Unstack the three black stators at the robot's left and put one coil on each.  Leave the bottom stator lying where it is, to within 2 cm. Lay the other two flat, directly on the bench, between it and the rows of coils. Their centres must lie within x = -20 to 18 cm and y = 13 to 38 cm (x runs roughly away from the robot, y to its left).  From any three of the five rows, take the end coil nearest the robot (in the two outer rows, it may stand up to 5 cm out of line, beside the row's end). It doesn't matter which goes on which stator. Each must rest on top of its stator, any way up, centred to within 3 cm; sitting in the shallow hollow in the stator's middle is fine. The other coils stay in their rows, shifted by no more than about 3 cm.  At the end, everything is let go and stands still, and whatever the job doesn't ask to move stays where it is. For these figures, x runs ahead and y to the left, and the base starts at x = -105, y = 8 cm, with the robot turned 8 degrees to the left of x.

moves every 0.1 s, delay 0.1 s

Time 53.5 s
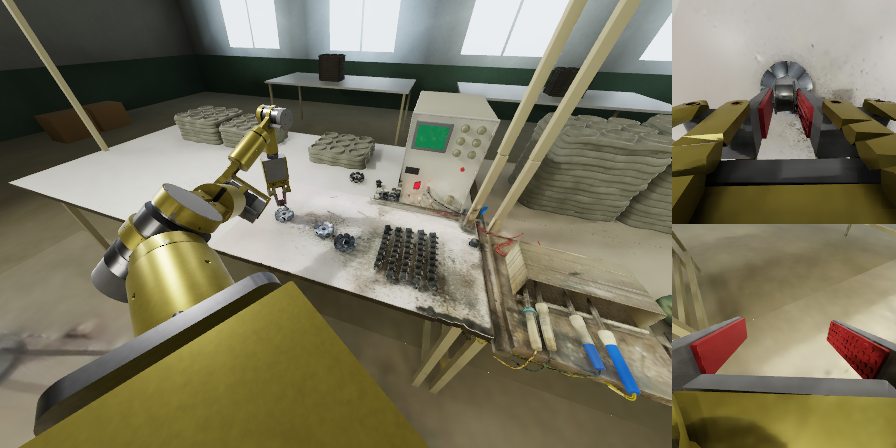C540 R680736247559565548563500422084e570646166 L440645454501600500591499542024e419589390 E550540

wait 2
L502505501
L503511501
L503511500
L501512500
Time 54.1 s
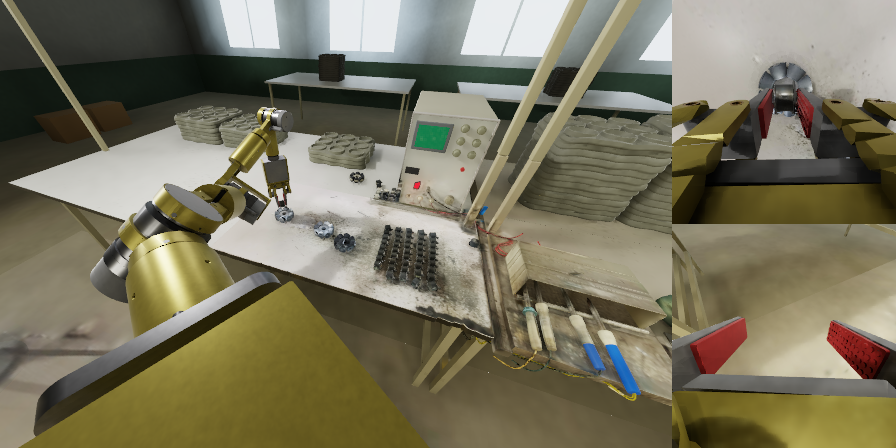C540 R680736247559565548563500422084e570646166 L441647455501600500591499542024e419590390 E550540

L500513500
L500514499
L500510500
L500507500
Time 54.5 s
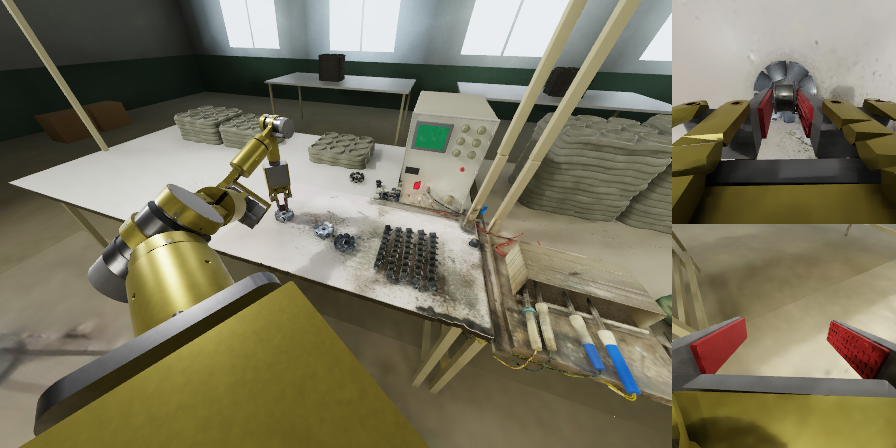C540 R680736247559565548563500422084e570646166 L441652455501600500590499543024e419593389 E550540

L500506500
L500504500500500500515
L500501500500500500515
L500500500500500500515
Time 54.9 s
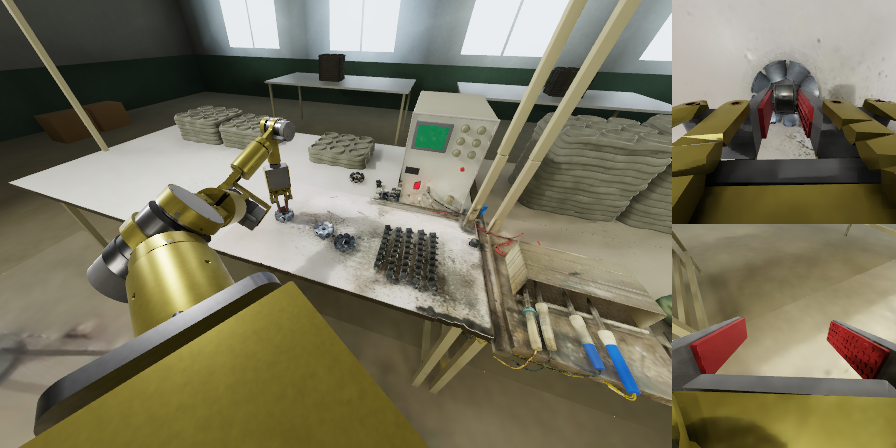C540 R680736247559565548563500422084e570646166 L441654455501600500590499543028e419594389 E550540

L500500500500500500507
L500499499
L500499500
hold
L500494500
L500488500
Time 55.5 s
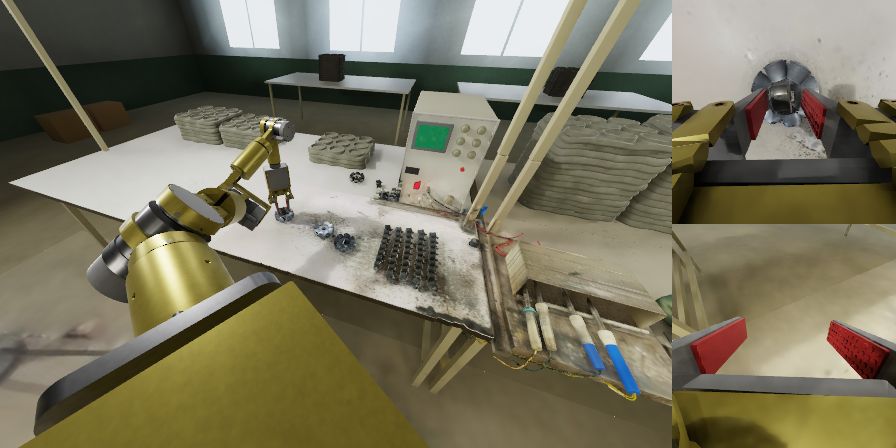C540 R680736247559565548563500422084e570646166 L441654455501600500590499543038e419594389 E550540

L500485500
L500485500
L500487501
L500487501
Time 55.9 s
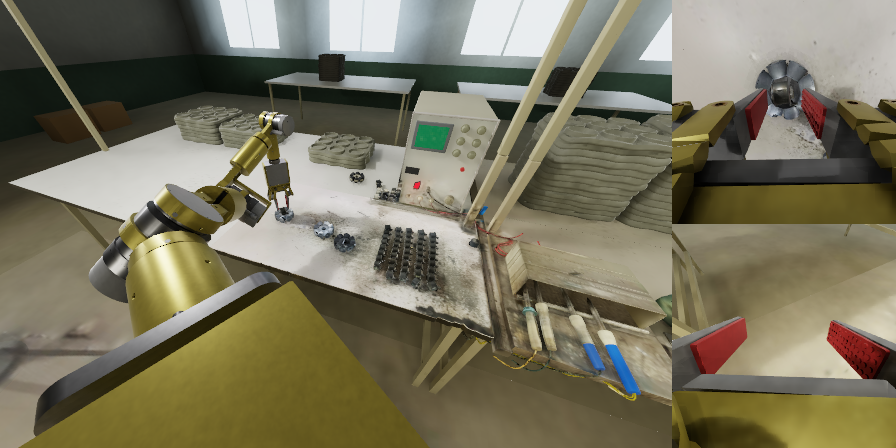C540 R680736247559565548563500422084e570646166 L441649455500600500591500542038e419591390 E550540

L500486500
L500485500
L501485501
L501487501
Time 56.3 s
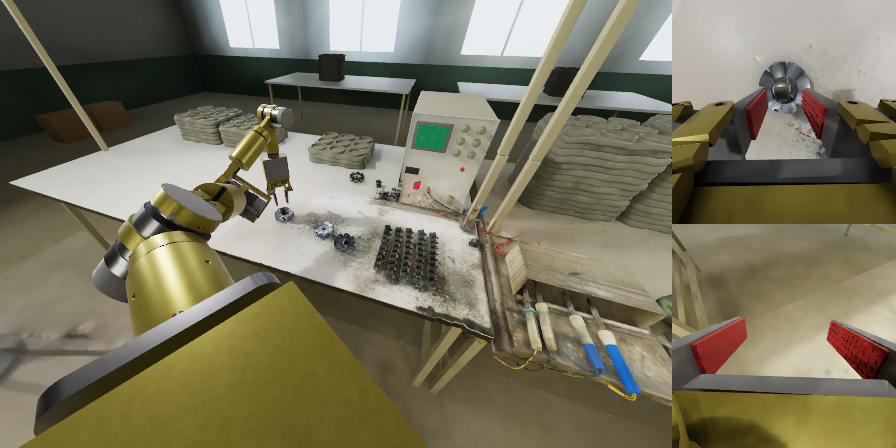C540 R680736247559565548563500422084e570646166 L441643455500600500591500542038e419588391 E550540

L500493500
L500498500
hold
hold
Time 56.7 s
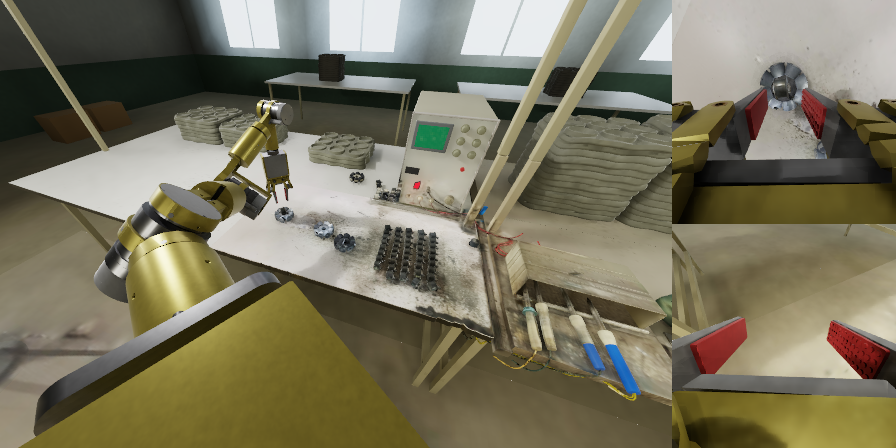C540 R680736247559565548563500422084e570646166 L441641455501600500591499542038e420587391 E550540

L506501499e503500501
L524505494499503501500e510503501
L548511487499506501500e520506502
L571515478499508501500e530510501
L589517466498511501500e539510501
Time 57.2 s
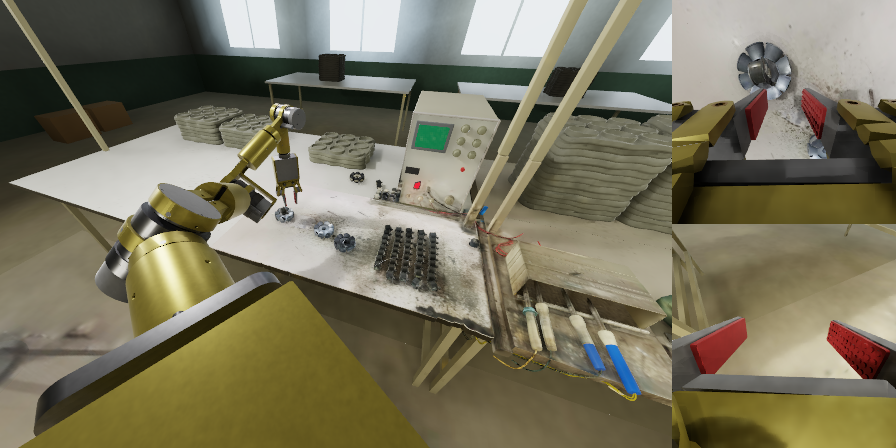C540 R680736247559565548563500422084e570646166 L455644451499600499592501538038e426589392 E550540

L602516453498514501500e546510499
L608513438499516500500e551509496
L609509424500517499500e553508492
L602504413500518499500e555505489
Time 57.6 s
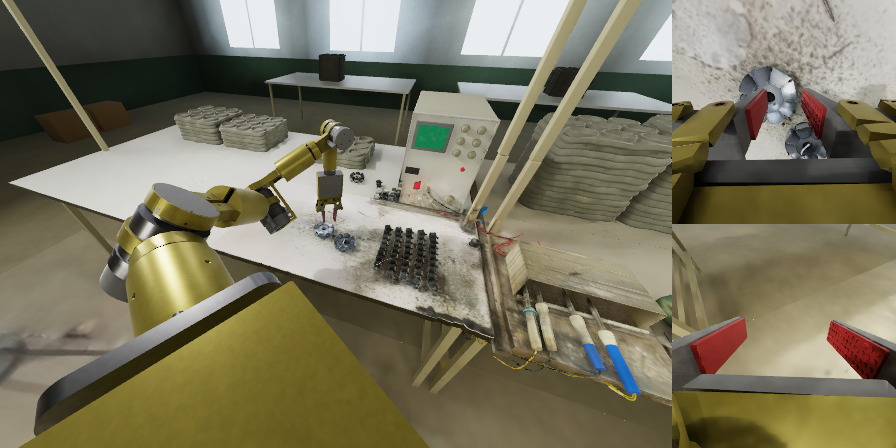C540 R680736247559565548563500422084e570646166 L498651429498600498598503519038e445593391 E550540

L589500406500519499500e554502486
L574497405501518498500e550500484
L557495411501516498500e544498483
L541495424501514499500e537496484
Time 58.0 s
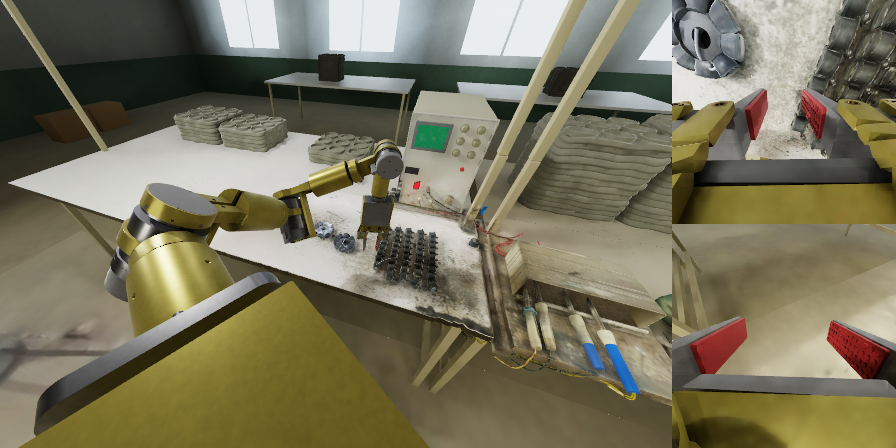C540 R680736247559565548563500422084e570646166 L533651390499600499600501495038e466594385 E550540

L527495442501510499500e528496487
L514496466501506499500e516497492
L505498487e506498497
L501499498
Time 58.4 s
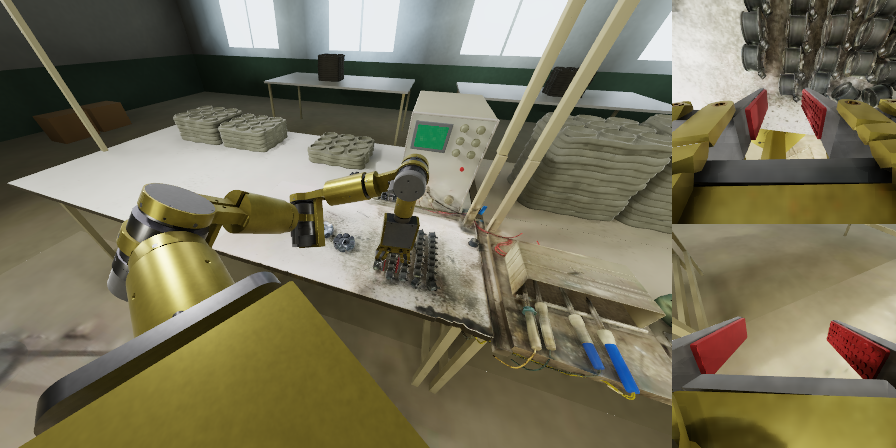C540 R680736247559565548563500422084e570646166 L544649369500600500598500482038e477593380 E550540

hold
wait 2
L501506501499499500500
L503511502499498501500
L502508501
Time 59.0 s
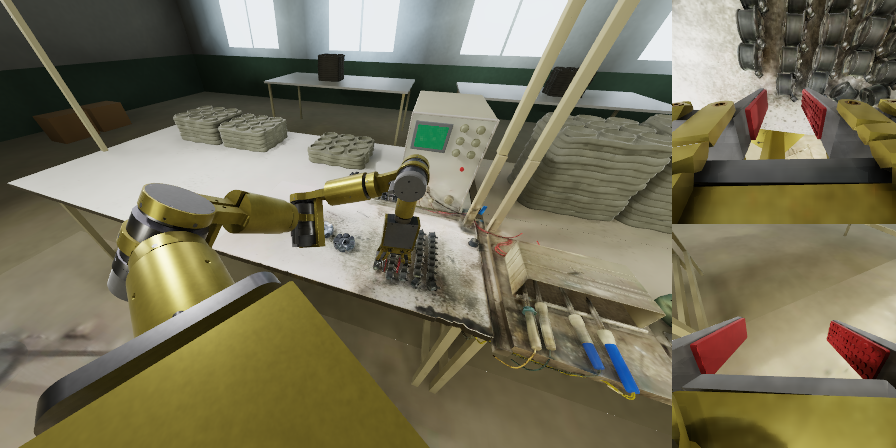C540 R680736247559565548563500422084e570646166 L544650369500600499599499483038e477593380 E550540

L501508500
L500512500
L499514500
L499514500
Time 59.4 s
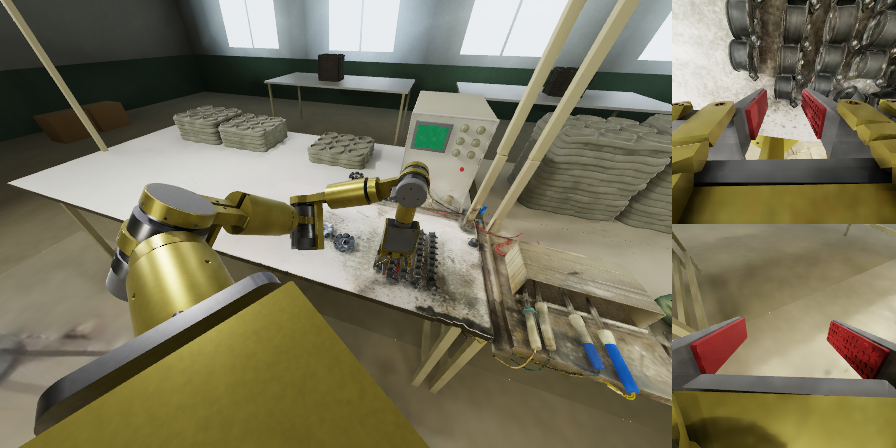C540 R680736247559565548563500422084e570646166 L545655369500600499599500484038e476595380 E550540

L499514500
L499510500
L500506499e499508496
L500505500e500508495
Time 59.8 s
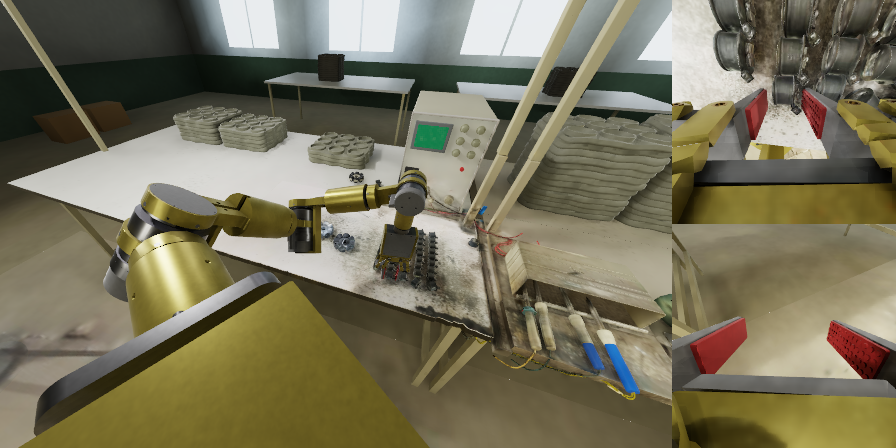C540 R680736247559565548563500422084e570646166 L545660369500600499599500484038e475598379 E550540

L500504499500500500462
L499501500500500500462
L500500500500500500473
L500500500500500500475
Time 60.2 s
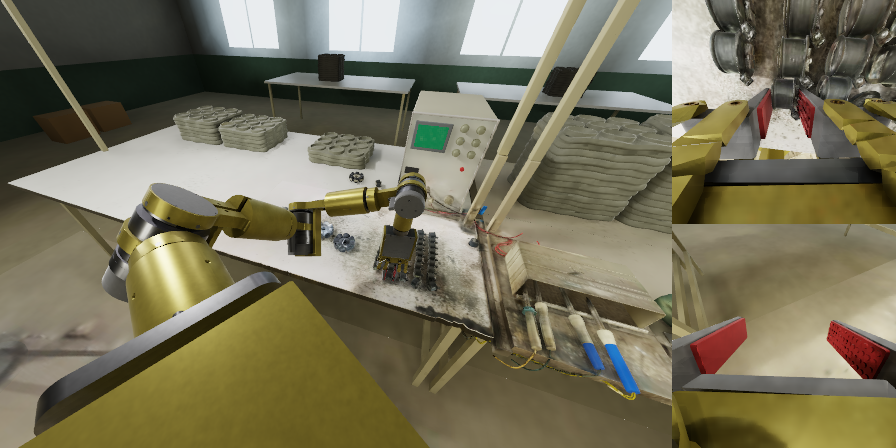C540 R680736247559565548563500422084e570646166 L545661369500600499599500484026e475599378 E550540

L500500500500500500475
L500500500500500500475
L500494500
L499488499
L500485499
L501485499
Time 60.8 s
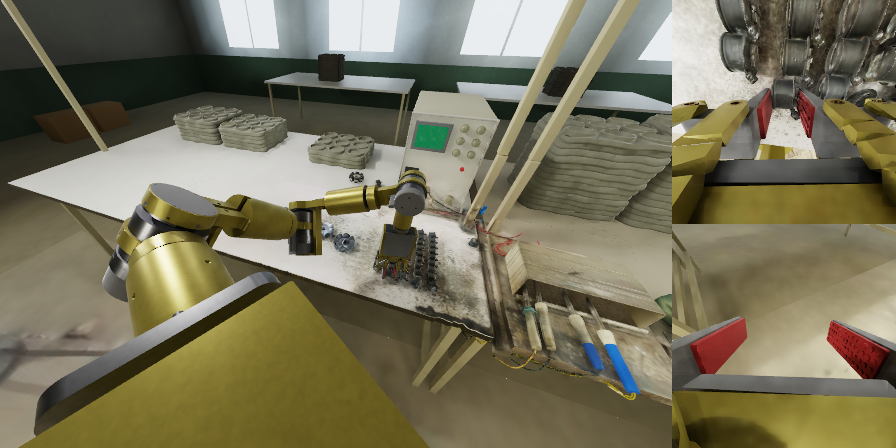C540 R680736247559565548563500422084e570646166 L544659369499600499599501484026e476599378 E550540

L501485499
L500490499
L500490499
L500487499
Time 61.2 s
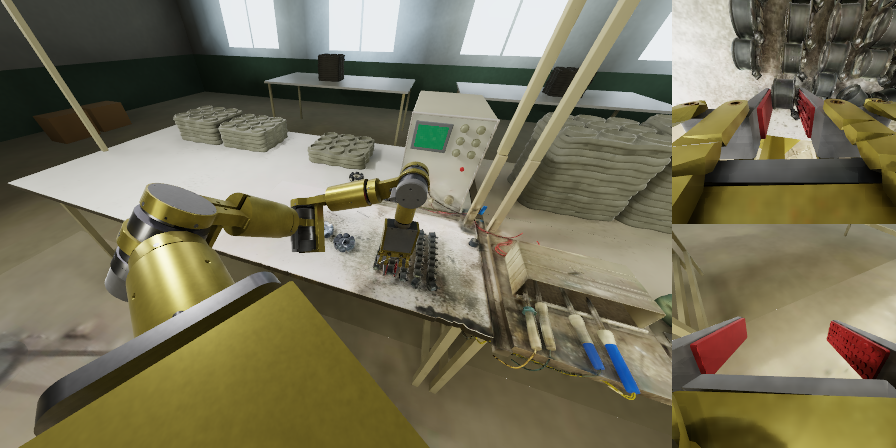C540 R680736247559565548563500422084e570646166 L544653369499600499599500484026e477596379 E550540

L501485499
L501485499
L500485499
L500489499
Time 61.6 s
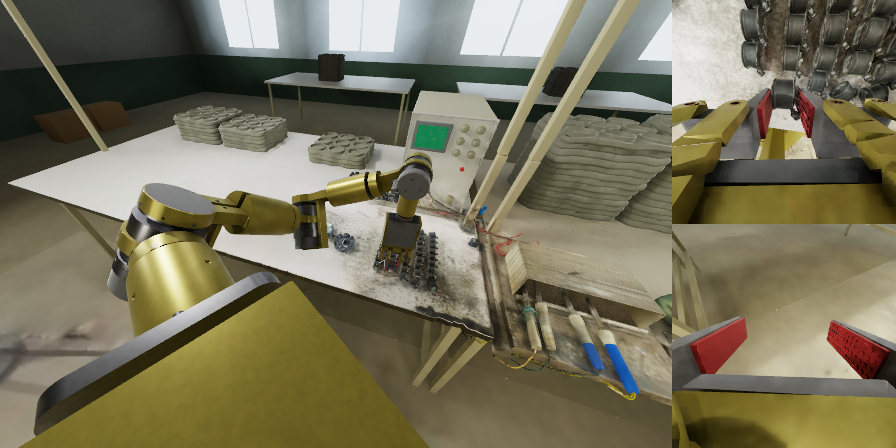C540 R680736247559565548563500422084e570646166 L544648368499600499599500484026e479593379 E550540

L501495500
hold
hold
hold
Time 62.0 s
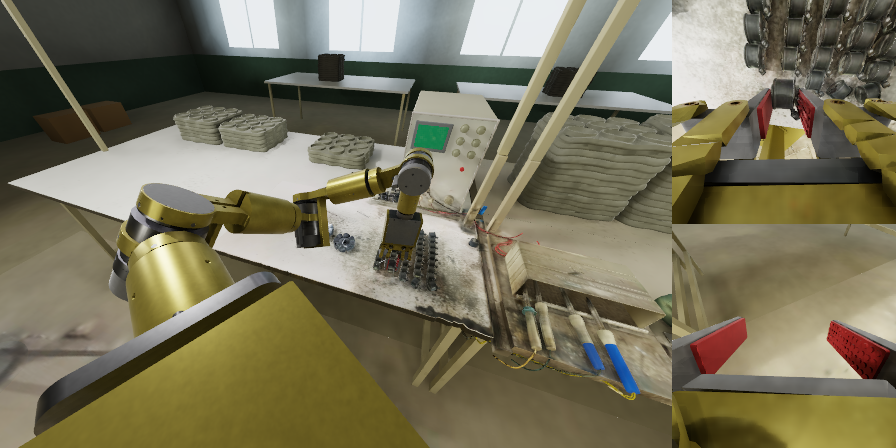C540 R680736247559565548563500422084e570646166 L544646368500600499599500484026e479593379 E550540

L498500505500499500490e497502501
L492501520499497499490e489506504
L482502539499494499490e478510508
L469503556499491499490e470513510
L456504567499490499490e463516510
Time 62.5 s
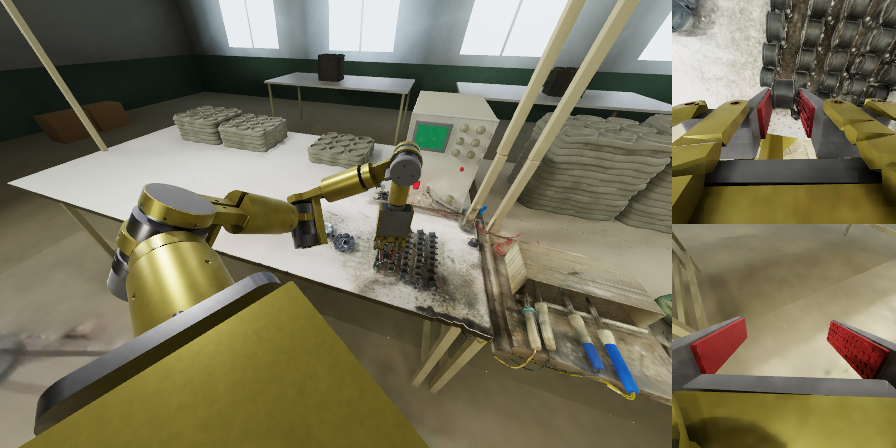C540 R680736247559565548563500422084e570646166 L539646380502600498599498489026e473595381 E550540

L443505572499488499490e458516509
L432505571500487500490e456514507
L425504565501488501490e458512505
L424502555501489501490e461509503
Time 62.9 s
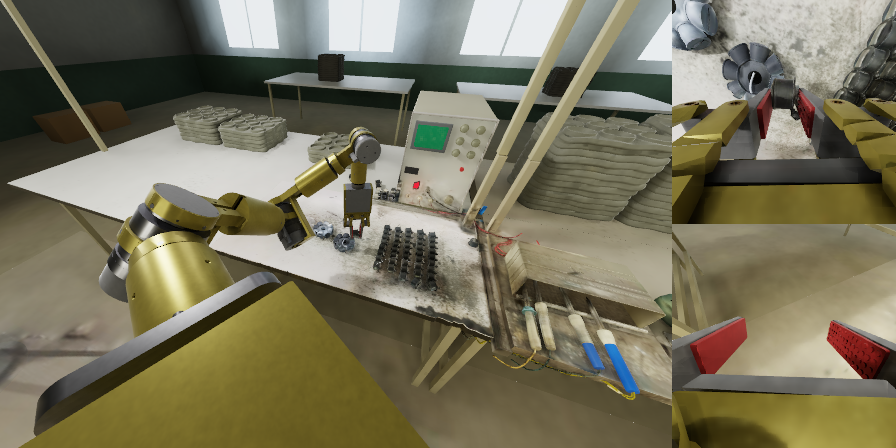C540 R680736247559565548563500422084e570646166 L514647410503600498600497505026e457601385 E550540

L431501543501490501490e466506502
L445500531501492502490e475503501
L467499517500495501490e486501501
L487499506e495500500
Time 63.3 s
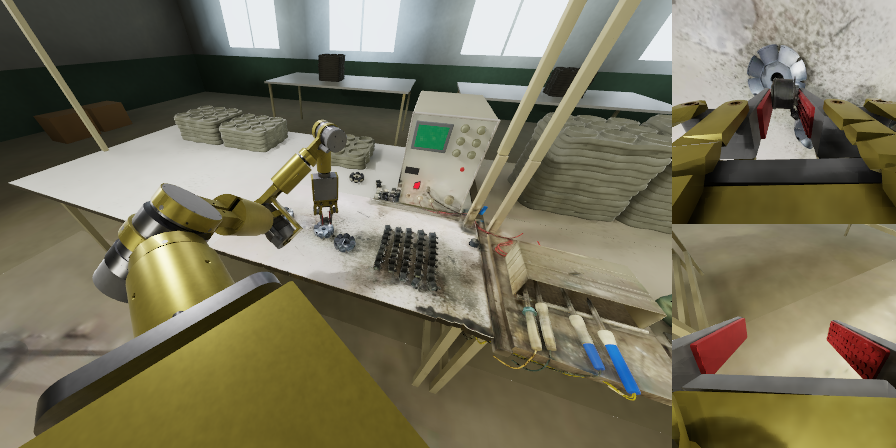C540 R680736247559565548563500422084e570646166 L489648426501600500598499518026e444604385 E550540

L498500501
hold
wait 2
L501504501
L502508502
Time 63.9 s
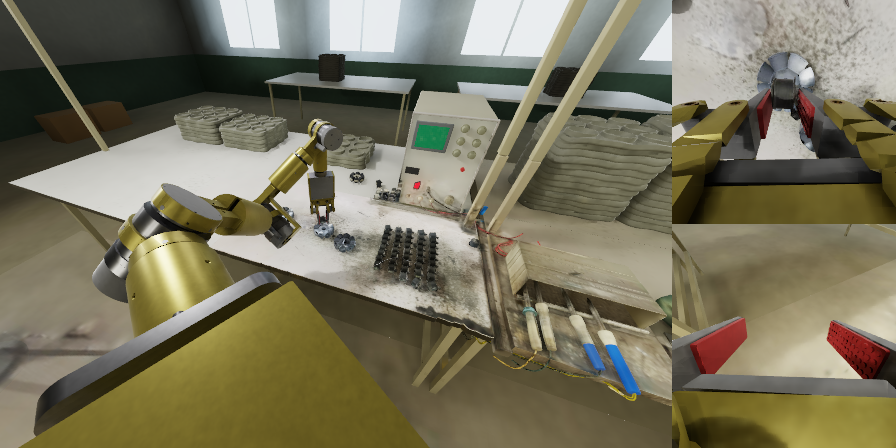C540 R680736247559565548563500422084e570646166 L487648427501600500598499519026e443604385 E550540

L501512501
L500514500
L500510500
L500507500
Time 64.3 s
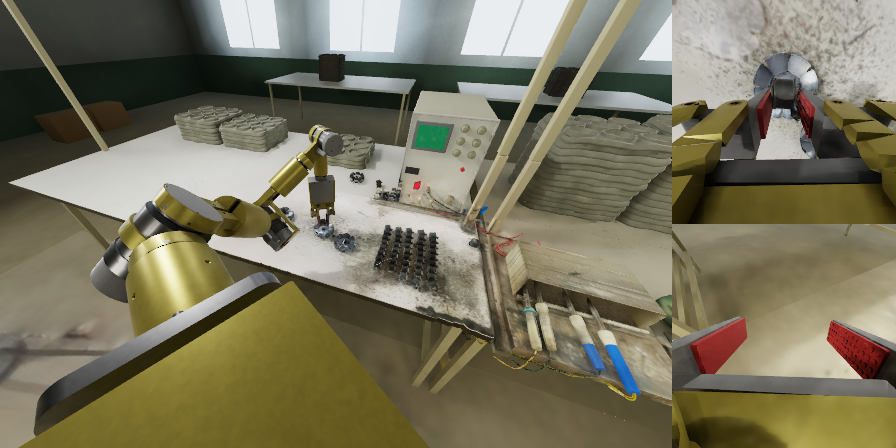C540 R680736247559565548563500422084e570646166 L487652428501600500598499519026e442606384 E550540

L500506500
L500503499500500501514
L500500500500500501514
L500500500500500500514
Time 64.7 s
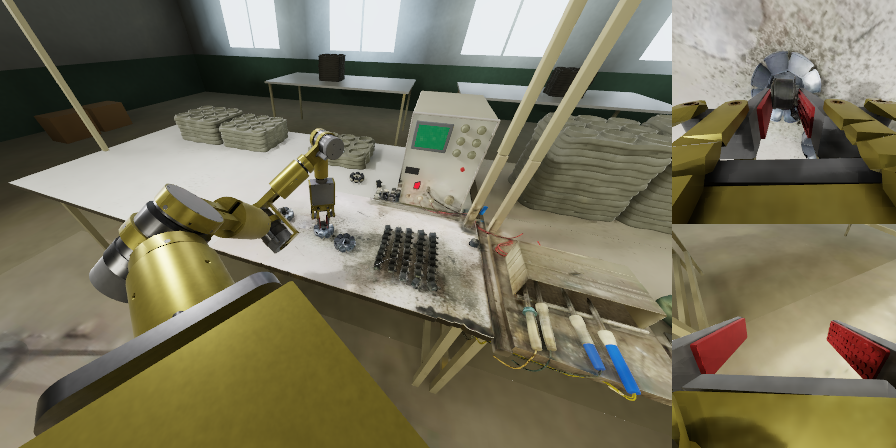C540 R680736247559565548563500422084e570646166 L487655428500600500598500519029e442607384 E550540

L499500500500500500507
hold
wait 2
L500494500
L500487500
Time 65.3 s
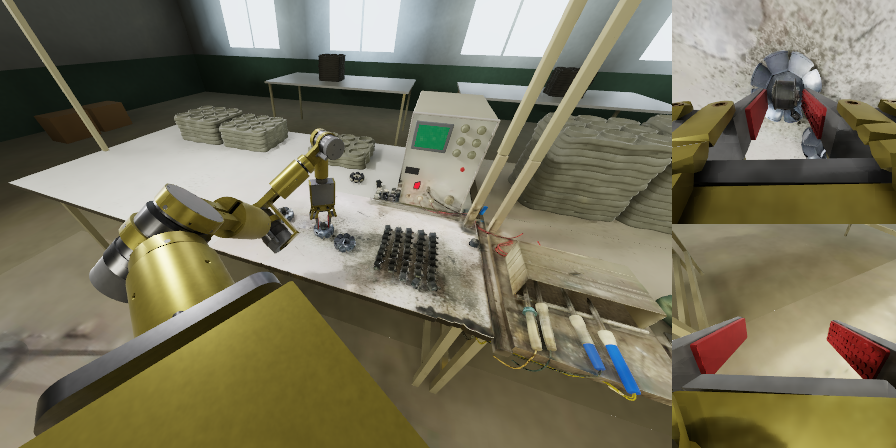C540 R680736247559565548563500422084e570646166 L487654428500600500598500519038e442606384 E550540

L501485500
L501485500
L501487500
L501487500
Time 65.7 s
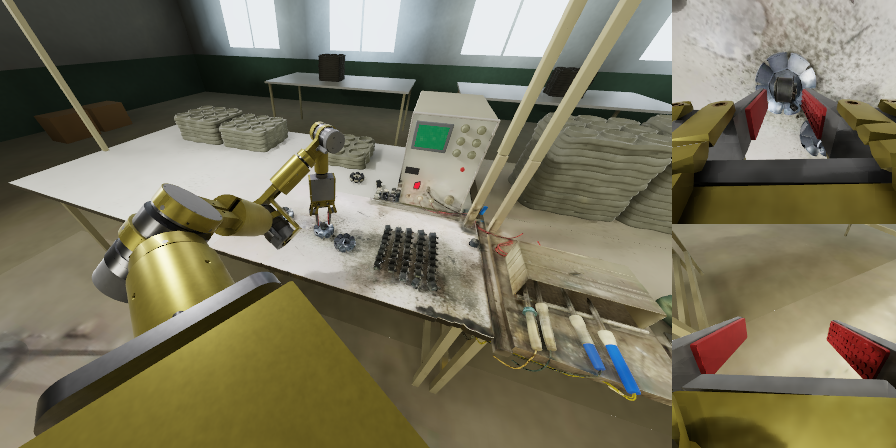C540 R680736247559565548563500422084e570646166 L487649428500600500598500519038e443604385 E550540

L500486500
L500486501
L501486501
L501487500
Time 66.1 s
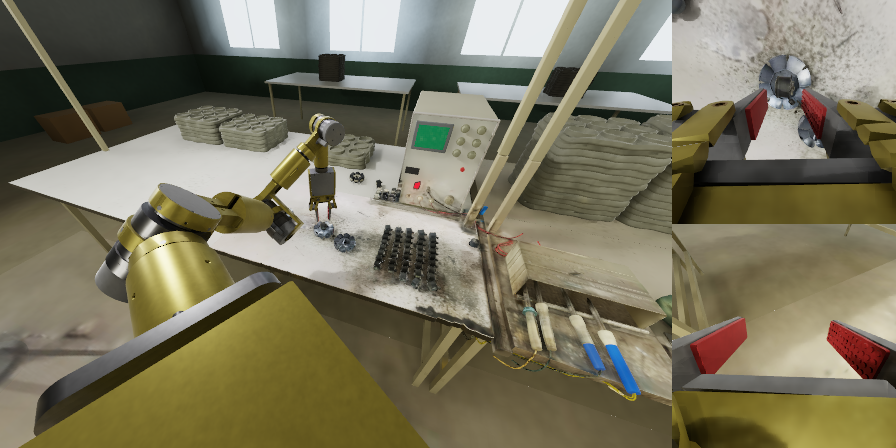C540 R680736247559565548563500422084e570646166 L487643428500600500598500519038e445601387 E550540

L500493500
L500498500
hold
hold
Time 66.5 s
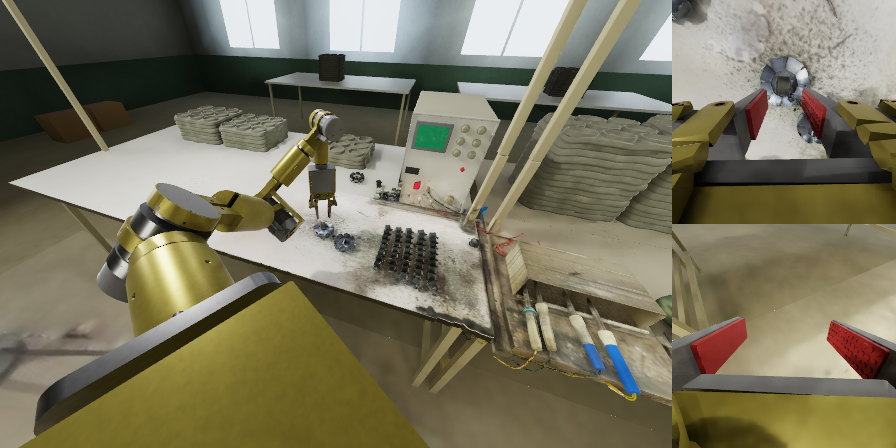C540 R680736247559565548563500422084e570646166 L487641428500600500598500519038e446600387 E550540

L507501497500501500500e503500500
L527504489499504500500e512499499
L550508477499508499500e524498497
L570510463499512499500e534497495
L581511450498514499500e542493493
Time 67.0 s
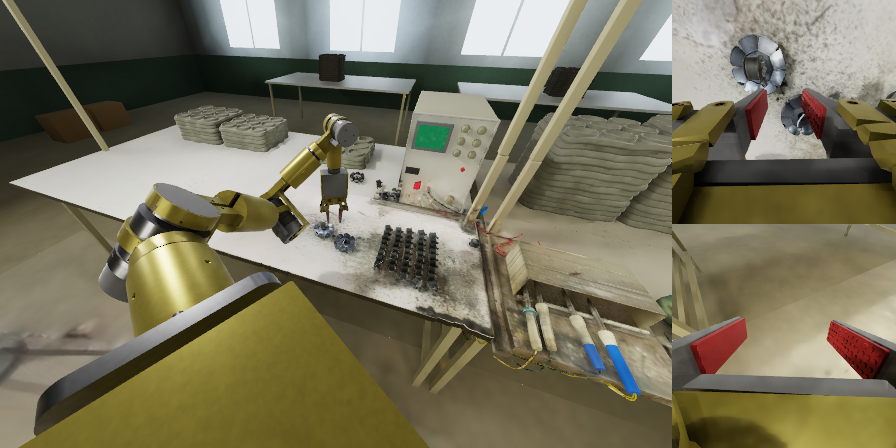C540 R680736247559565548563500422084e570646166 L502644421500600499599500511038e453599386 E550540

L585510438499515499500e547490490
L581508430500516500500e549488487
L573505426500516500500e548485484
L561503429501514500500e544484483
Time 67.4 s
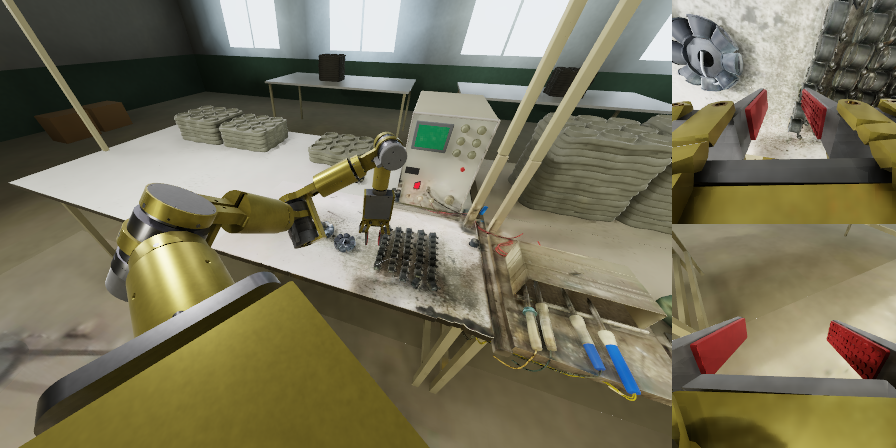C540 R680736247559565548563500422084e570646166 L537648394501600497599499489038e471595382 E550540

L546503438502512500500e537485484
L532502452502509501500e528488486
L518501471502505501500e517492491
L507499489e506497497
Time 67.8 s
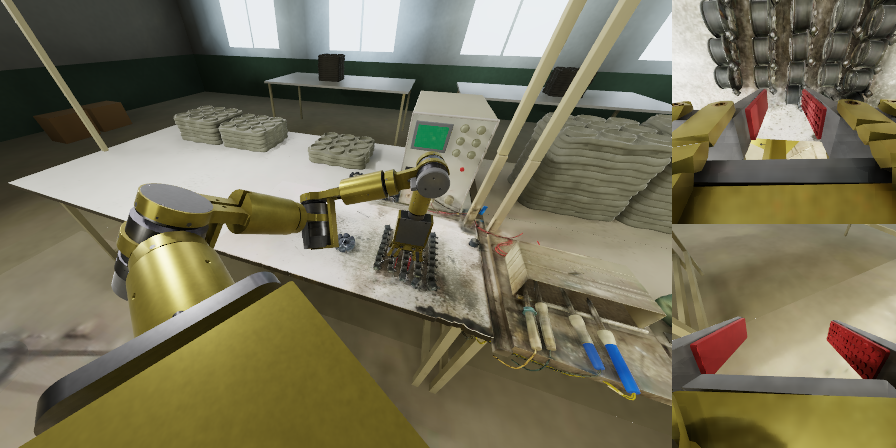C540 R680736247559565548563500422084e570646166 L555649370500600499597500474038e485590376 E550540

L501499498
hold
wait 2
L500506498499498499500
L499511496499496499500
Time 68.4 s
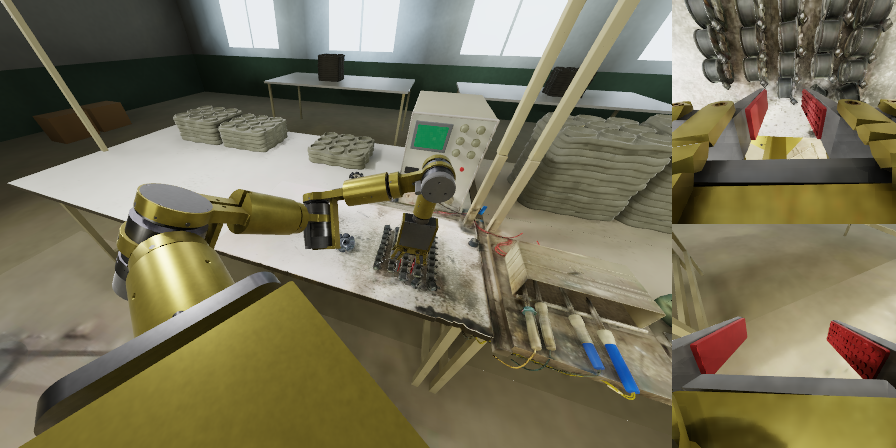C540 R680736247559565548563500422084e570646166 L556649368500600500596500474038e486590375 E550540

L499508497
L500509499
L500512500
L499514500
